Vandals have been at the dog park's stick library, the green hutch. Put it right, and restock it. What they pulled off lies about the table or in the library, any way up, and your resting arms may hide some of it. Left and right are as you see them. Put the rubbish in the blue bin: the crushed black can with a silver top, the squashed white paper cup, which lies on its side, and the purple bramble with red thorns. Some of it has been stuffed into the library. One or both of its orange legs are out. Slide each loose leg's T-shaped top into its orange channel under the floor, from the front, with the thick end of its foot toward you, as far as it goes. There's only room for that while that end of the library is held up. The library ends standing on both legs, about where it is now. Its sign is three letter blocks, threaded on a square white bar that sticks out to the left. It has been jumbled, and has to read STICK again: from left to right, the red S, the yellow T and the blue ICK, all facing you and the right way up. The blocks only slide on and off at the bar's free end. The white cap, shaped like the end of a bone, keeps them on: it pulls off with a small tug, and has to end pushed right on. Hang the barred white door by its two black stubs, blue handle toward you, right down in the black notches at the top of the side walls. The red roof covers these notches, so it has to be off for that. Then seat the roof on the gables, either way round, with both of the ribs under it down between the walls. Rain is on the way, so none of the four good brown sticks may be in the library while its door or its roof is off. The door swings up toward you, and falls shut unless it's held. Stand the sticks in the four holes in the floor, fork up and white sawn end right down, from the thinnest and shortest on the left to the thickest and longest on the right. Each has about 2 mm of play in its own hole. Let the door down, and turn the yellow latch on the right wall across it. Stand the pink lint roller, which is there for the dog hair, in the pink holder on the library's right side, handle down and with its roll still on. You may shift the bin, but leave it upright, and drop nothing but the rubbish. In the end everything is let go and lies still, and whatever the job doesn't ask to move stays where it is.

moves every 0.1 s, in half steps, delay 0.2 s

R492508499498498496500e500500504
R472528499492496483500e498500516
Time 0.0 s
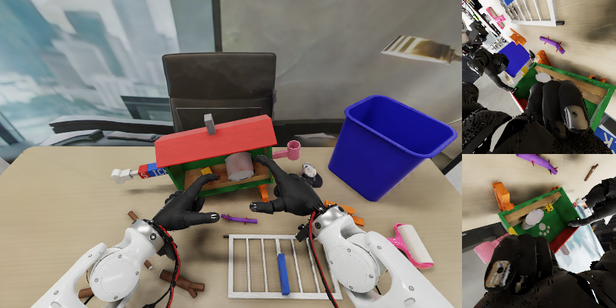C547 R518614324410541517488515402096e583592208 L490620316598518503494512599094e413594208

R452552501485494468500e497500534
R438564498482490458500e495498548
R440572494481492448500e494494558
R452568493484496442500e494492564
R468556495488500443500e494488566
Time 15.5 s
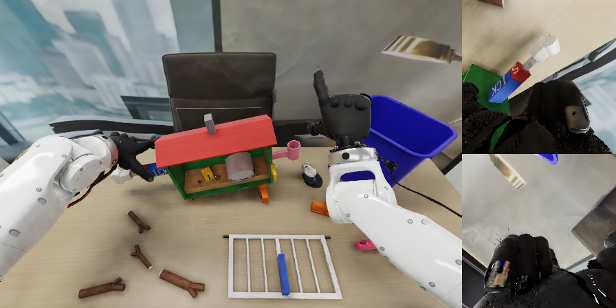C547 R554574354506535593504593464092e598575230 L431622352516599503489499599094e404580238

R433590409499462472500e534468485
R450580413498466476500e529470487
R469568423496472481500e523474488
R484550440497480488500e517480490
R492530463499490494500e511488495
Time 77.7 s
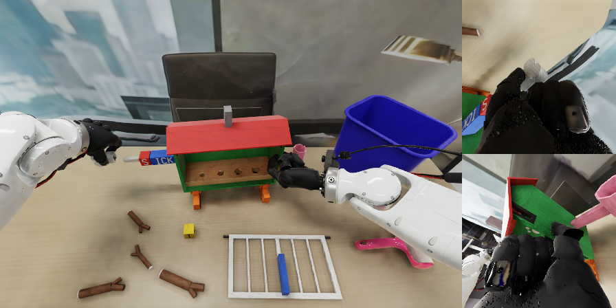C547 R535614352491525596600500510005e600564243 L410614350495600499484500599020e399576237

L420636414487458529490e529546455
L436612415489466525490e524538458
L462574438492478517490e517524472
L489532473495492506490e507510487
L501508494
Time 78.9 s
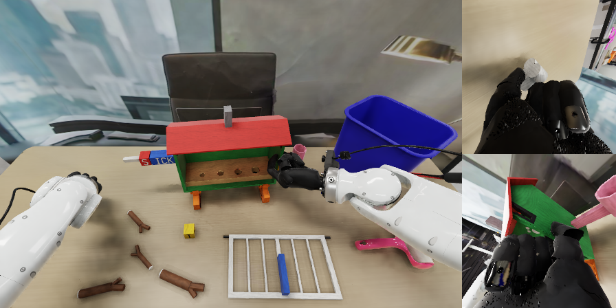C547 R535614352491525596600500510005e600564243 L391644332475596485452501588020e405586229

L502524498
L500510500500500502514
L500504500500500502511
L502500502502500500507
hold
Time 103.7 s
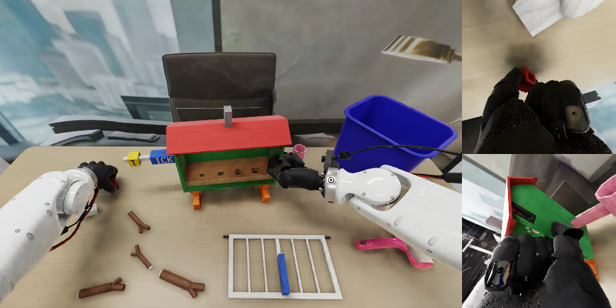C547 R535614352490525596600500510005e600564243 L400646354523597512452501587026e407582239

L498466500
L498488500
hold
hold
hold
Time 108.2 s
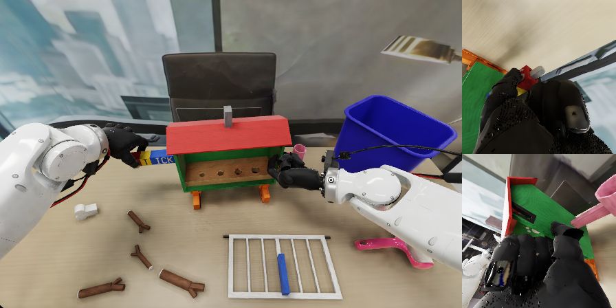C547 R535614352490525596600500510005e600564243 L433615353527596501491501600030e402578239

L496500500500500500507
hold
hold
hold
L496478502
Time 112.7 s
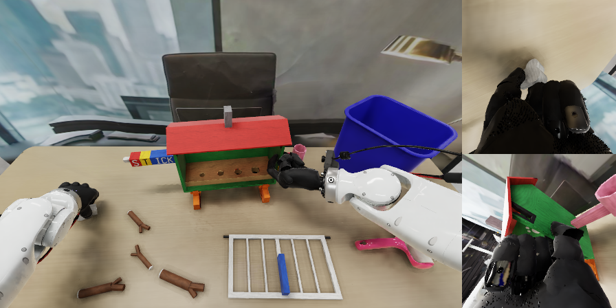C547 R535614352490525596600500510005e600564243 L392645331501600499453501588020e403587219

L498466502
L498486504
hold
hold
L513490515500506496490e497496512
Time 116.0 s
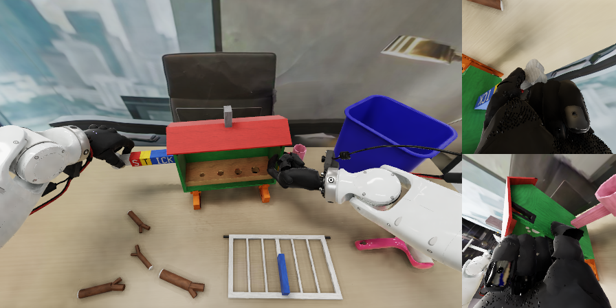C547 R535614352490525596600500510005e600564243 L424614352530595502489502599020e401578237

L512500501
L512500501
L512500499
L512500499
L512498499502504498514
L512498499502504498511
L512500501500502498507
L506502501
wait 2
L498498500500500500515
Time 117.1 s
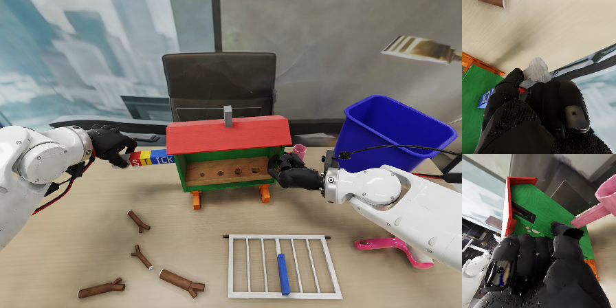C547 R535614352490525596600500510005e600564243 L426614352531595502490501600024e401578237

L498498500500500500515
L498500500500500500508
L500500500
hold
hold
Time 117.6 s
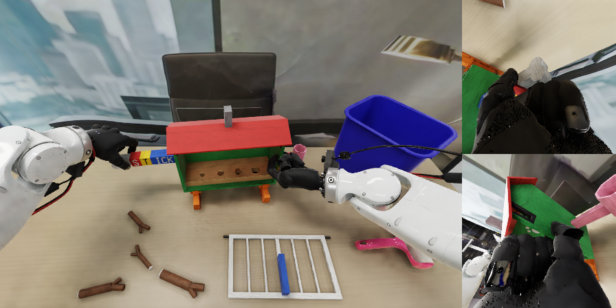C547 R535614352490525596600500510005e600564243 L426614352531595502490501600038e401578237

hold
L494478499
L490456501
L486440503
L488442501
L524432500
L560422500502500502500
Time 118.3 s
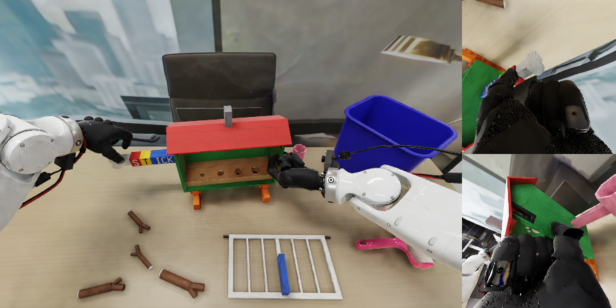C547 R535614352490525596600500510005e600564243 L423605351531595501490502600038e400576239

L584414502
L584416500
L582414500504502502500
L582414500
L552448501
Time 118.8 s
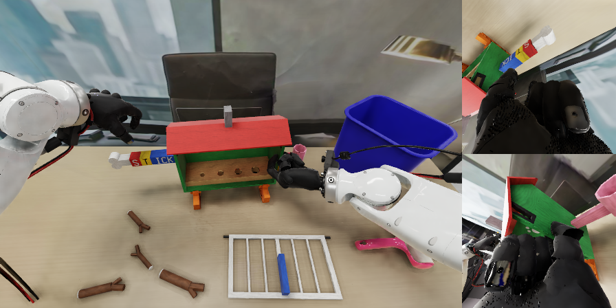C547 R535614352490525596600500510005e600564243 L440585351530596502489502599038e403574246

L520482502
hold
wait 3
L522500506498500498500e511496513
L580494520496500496500e538486540
L652478531494502497500e571468571
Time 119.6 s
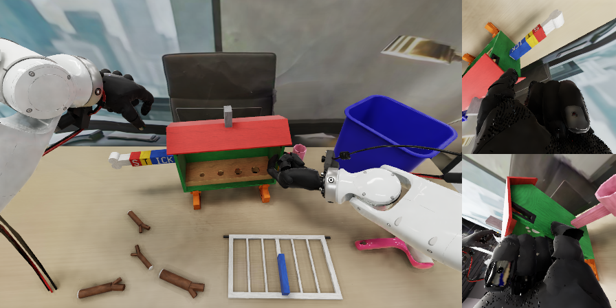C547 R535614352490525596600500510005e600564243 L448578351530595502490501599038e410571254

L700462528e596448588
L703448518503504506500e600434582
L668448506507502513500e588432565
L606462500507502511500e558450540
L542482500504502504500e523476514
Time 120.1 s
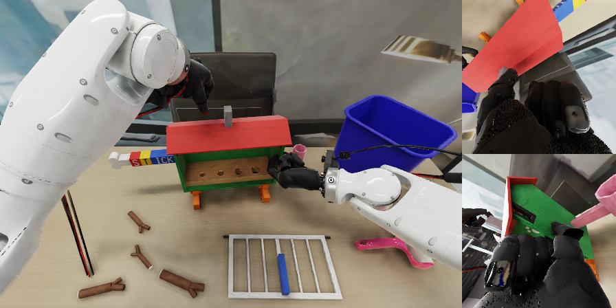C547 R535614352490525596600500510005e600564243 L491570357528596501490502599038e426562267

L504496502
hold
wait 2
R500500500500500500514
R500500500500500500508
hold
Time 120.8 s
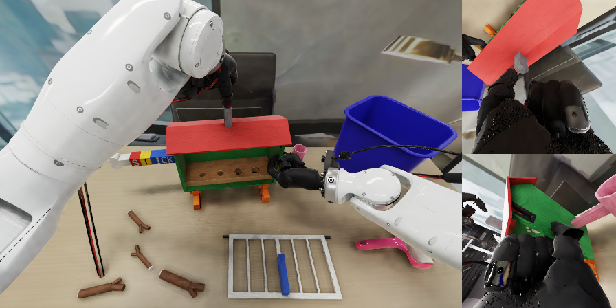C547 R535614352490525596600500510006e600564243 L497568357526596502490500600038e432557271

hold
hold
R500498500500500500514
R500498500500500500514
R500498500500500500507
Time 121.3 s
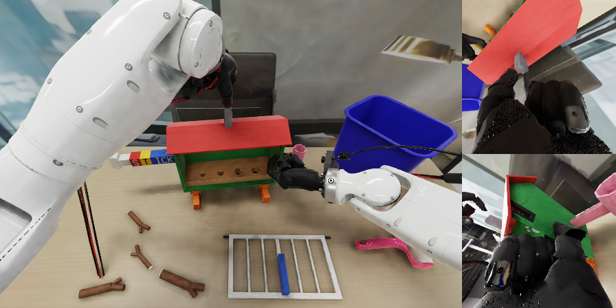C547 R535614351490526596600500510014e600564243 L497568357526596502490500600038e432557271

hold
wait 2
R504486482
R506474464
R504470454
R503470452
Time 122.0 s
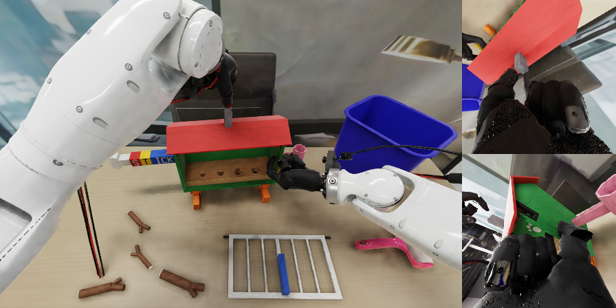C547 R535611348491526596600500510020e603562241 L497568357526596502490500600038e432557271

R501482472
R501496492
hold
hold
L458502502e475504493
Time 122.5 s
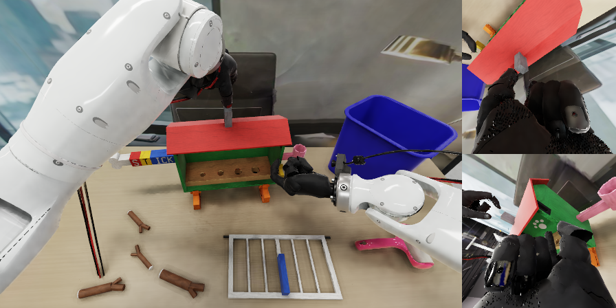C547 R535608342490526596599500510020e608559236 L497568357526596502490500600038e429558270

L381502504e424514474
L359500504e413514467
L421498502e454506481
L486498499
L504502498
L502502498
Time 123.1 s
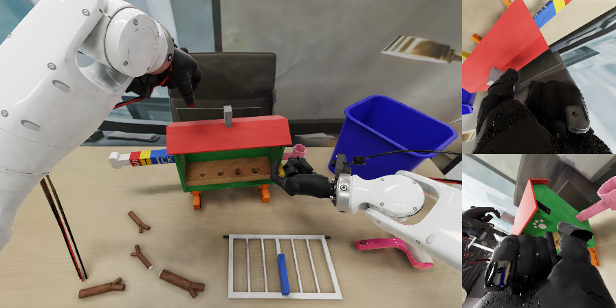C547 R536608342490526596599500510020e608559235 L476567358526596503490500600038e419559267

L502502498
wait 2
R499510488496502502500e505498494
R498536456480506502500e512496481
R497574407460508500500e524490462
R491598363444508500500e531484451
R487606322434508500500e532478445
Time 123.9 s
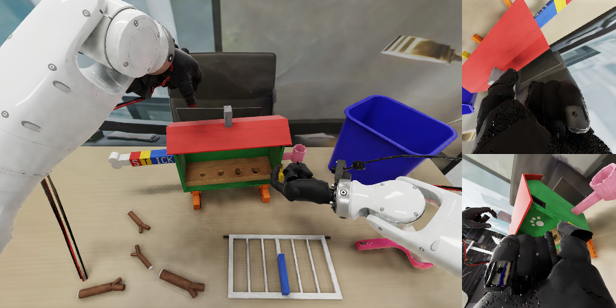C547 R536615334494539592600503505020e610558232 L476568357526596502490500600038e419559267

R484598297430506497500e532472443
R484578295432502495500e527470448
R485550324446500495500e520472460
R491526385466500497500e512480475
R495510449486498499500e505492490
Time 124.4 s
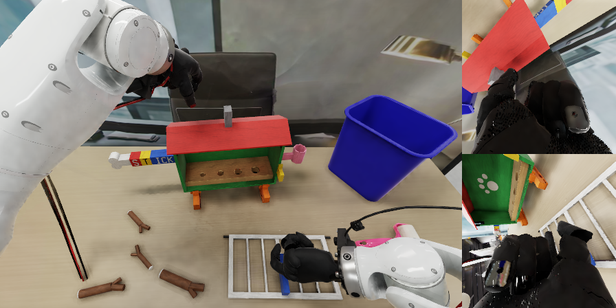C547 R532636288501583555600501498020e616553221 L476568357526596502490500600038e419559267

R501502490
hold
hold
hold
R502520504500500500516
R503540512500500500516
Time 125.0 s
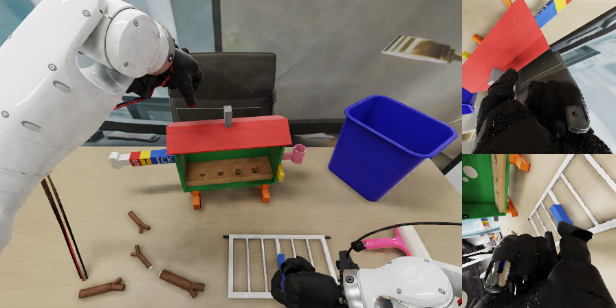C547 R532638282501587550600500498020e617552219 L476568357526596502490500600038e419559267

R501548514498500500507
R500544516
R499530512500500500487
R499520506500500500487
R498510500500500500472
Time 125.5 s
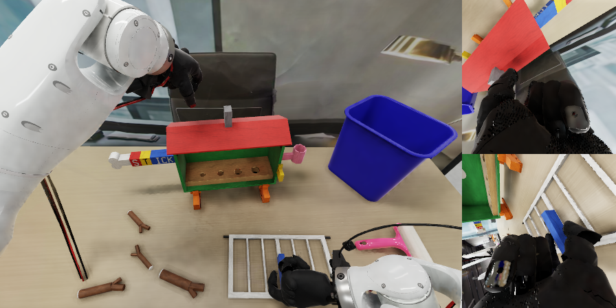C547 R532647286501587550600500498030e615557221 L476568357526596502490500600038e419559267

R498504498500500500477
R498500500500500502493
R498500500500500502493
R498500500500500500493
R498478500
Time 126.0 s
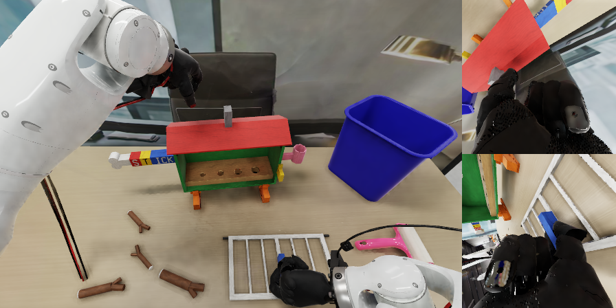C547 R532648286501587550600500498011e615557221 L476568357526596502490500600038e419559267

R498454500
R501440506
R501438508
R501462506
R501486506
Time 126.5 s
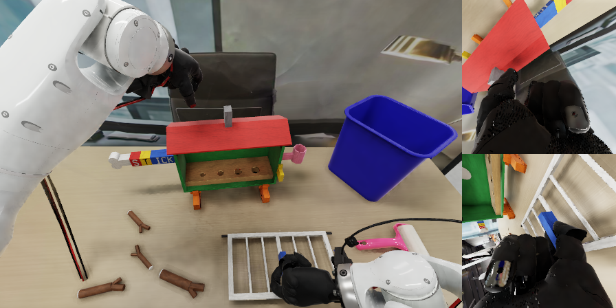C547 R532639285501587549600500498011e616554220 L476568357526596502490500600038e419559267

R502498502
R502498502
R502498502
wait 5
L542502500e527498511
L619502498e578490528
L641500492e589486531
L579498492e549490515
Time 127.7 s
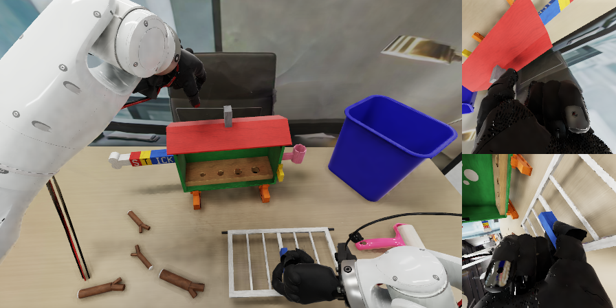C547 R532637285501587550600500498011e617552220 L486568358527596503489500599038e423559268

L512500501
L493500505
L496500504
L496498504
L496498502
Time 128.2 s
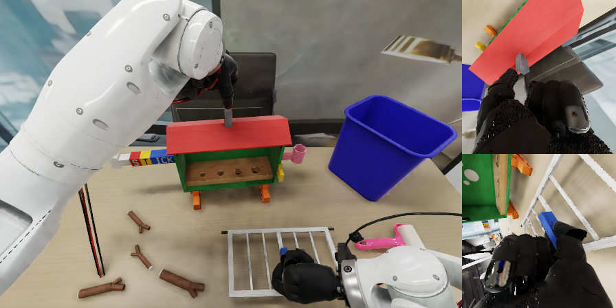C547 R532637285501587550600500498011e617552220 L497568356527596502491501600038e432558271

hold
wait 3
L504520502502500500510
L508542503500500500510
L510556497498500502505
L510552499
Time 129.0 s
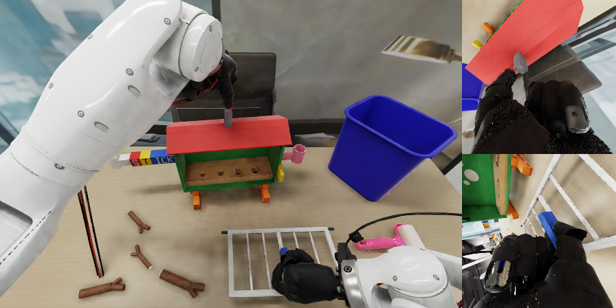C547 R532637285501587550600500498011e617552220 L497571357527596503490499600047e432559270

L510536497498500500486
L506524497498500500486
L504510498500500500461
L502508498500500500467
L502504498500502500483
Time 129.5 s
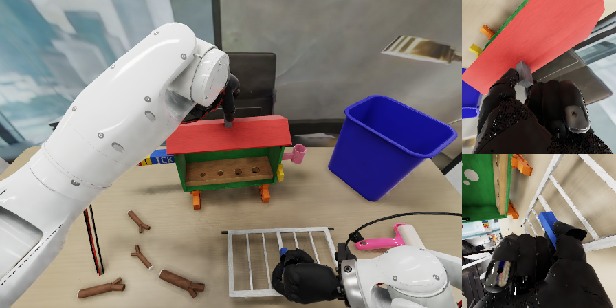C547 R532637285501587550600500498011e617552220 L498578357526596503490500599022e432562269

L502506498500502500483
L500506498498500500483
L500486498
L500468498
L502452504
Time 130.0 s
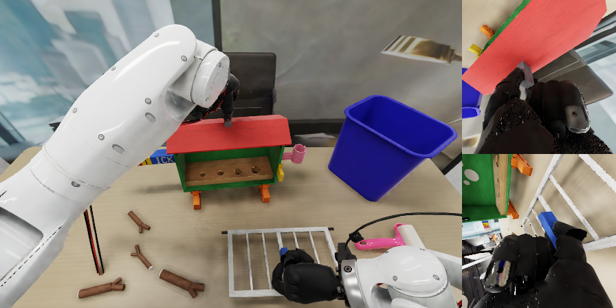C547 R532637285501587550600500498011e617552220 L498578357526597502490500599022e433561269

L503446506
L501448510
L501448512
L501448514
L501448514
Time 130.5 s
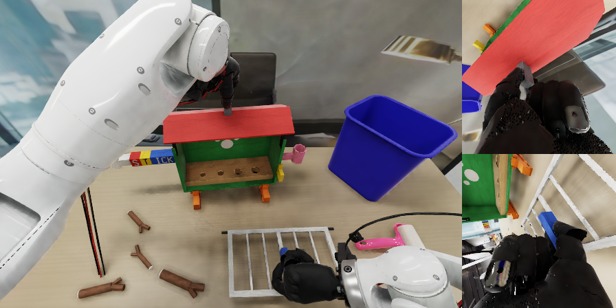C547 R532637285501587550600500498011e617552220 L498567358526597502490501599022e434556272

L501466508
L502484504
L502496500
L502496500
L502494500
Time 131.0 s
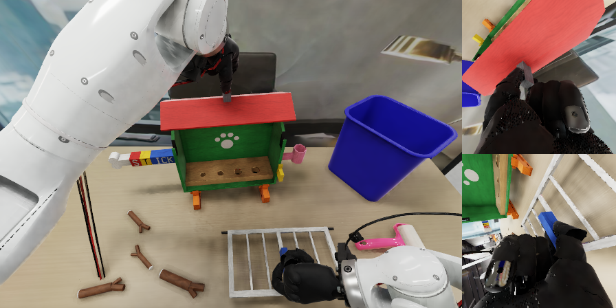C547 R532637285501587550600500498011e617552220 L498562360526597502490500599022e435552274

L502494500
L502496500
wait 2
R484462519512498501493
R466424535522498502493
R458406542526496503493
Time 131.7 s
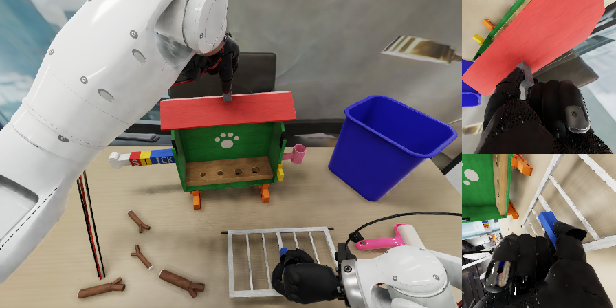C547 R531635287501585552600500498011e617551220 L498561360526596502490500599022e435552274

R460408540526496501493
R460408542526496501493
R458406542528496503493
R458406542528496503493
R458408540526496501493
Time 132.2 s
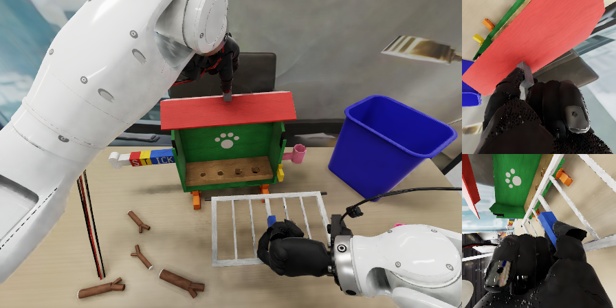C547 R521611298498570571600502501011e617550222 L498561360526596502490500599022e435552274

R473444526516498502493
R489480507
hold
hold
R494504516506500501493e493510509
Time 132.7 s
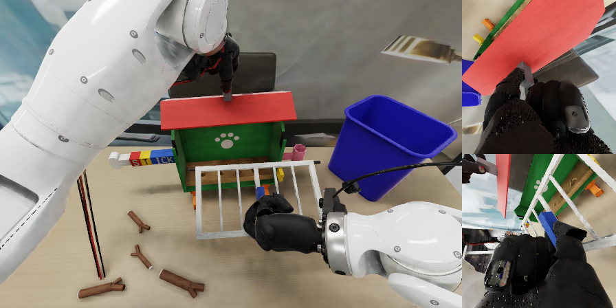C547 R516599303497562579600502502011e615552226 L498561360526596502490500599022e435552274

R479508554518498502493e477534530
R457514590532498501493e457558552
R440518601538496502493e442566563
R434518582532494501493e438558558
R451514549520496500493e454538538
R476508520508498501493e480516516
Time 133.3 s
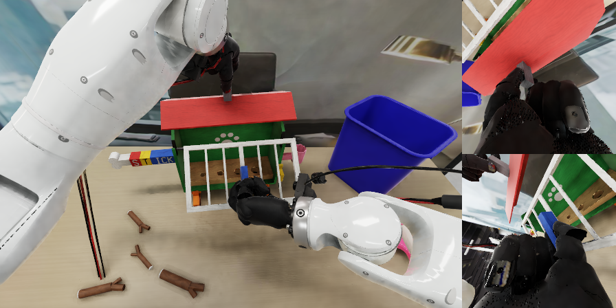C547 R505602322493538592600502506011e608561234 L498561360526596502490500599022e435552274

R493504505
hold
hold
hold
hold
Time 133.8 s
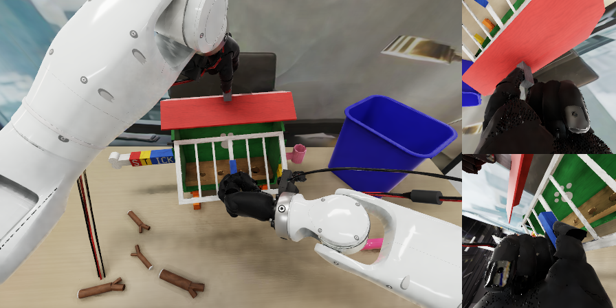C547 R502602325492535593600502507011e603564238 L498561360526596502490500599022e435552274

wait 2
R500504504500502500493
R501508510
R499508508500502502493
R500510502
R498514498
R500516498
R500516498
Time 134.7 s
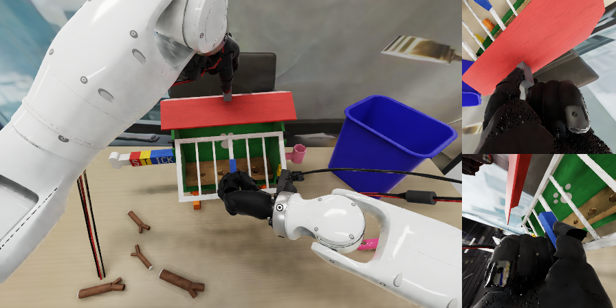C547 R502604327493534594600503506011e602565239 L498561360526596502490500599022e435552274

R500516498
R500516498
R500516498
R500518498
R500516498
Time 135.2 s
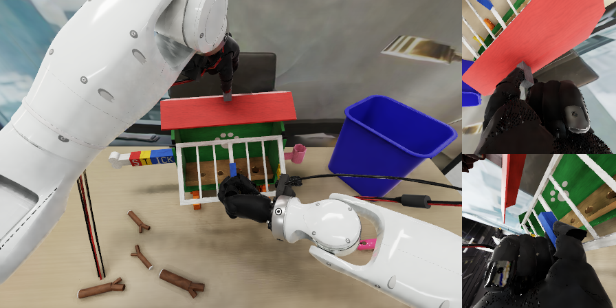C547 R502607327493534594600503506011e601566238 L498561360526596502490500599022e435552274

R500516498
R500516498
R498516498
R498512498
R500508498
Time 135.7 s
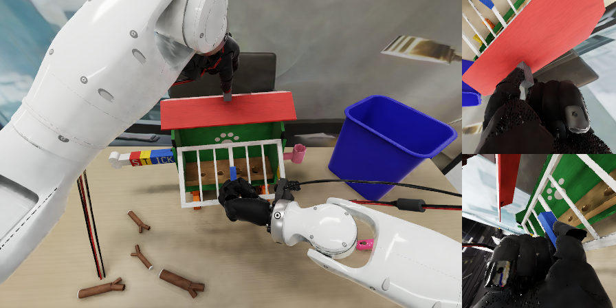C547 R502611327493534594600503506011e601567238 L498561360526596502490500599022e435552274

R500508498
R500510498
R500508498
R500504498
hold
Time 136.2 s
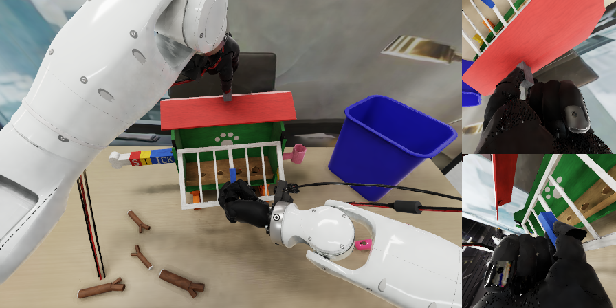C547 R502612327493534594600503506011e600568238 L498561360526596502490500599022e435552274

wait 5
L500506498
L500512496
L498514496
L496514498
L496516498
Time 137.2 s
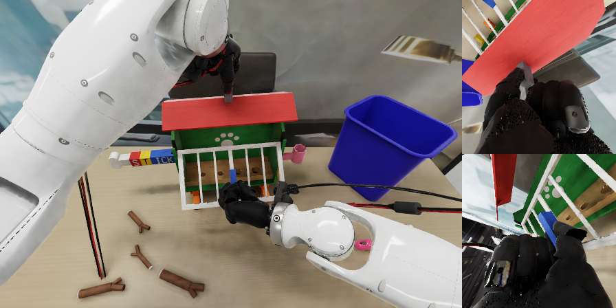C547 R502612326493535594600503506011e600568238 L499562359527596502490500600022e435553273

L498516498
L498516498
L498516498
L496514498
L496516498
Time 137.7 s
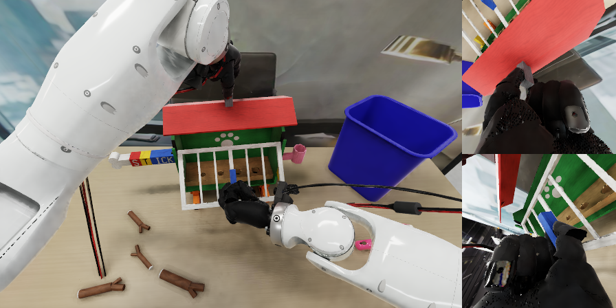C547 R502612326493535594600503506011e600568238 L499565359527596503490500600022e435555273

L496518498
L496516496
L496514496
L498516498
L498516498
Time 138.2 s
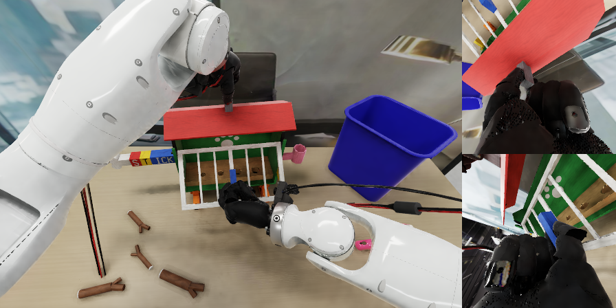C547 R502612326493535594600503506011e600568238 L499567358527596503490500600022e434557272

L496516498
L496516498
L496516498
L498516498
L498518500
